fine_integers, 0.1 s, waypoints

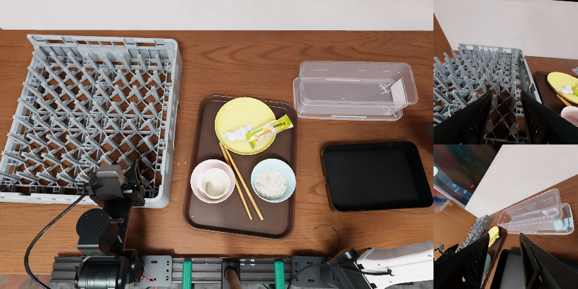R 310 -453 209, 82 55 -15, 32 -67 -67, 48. L 235 252 157, 97 1 -23, 3 -100 6, 44. Camera 63 34 791, 34 1 -94, 0 -100 -1
30995,-45288,20854,-19093,1556,-12958,4842,23512,25186,15707,24401,995,19253,4365

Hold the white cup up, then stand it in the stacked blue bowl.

31515,-36510,20460,-20841,4948,-11641,6224,21795,19182,17167,25570,-2792,15809,3611
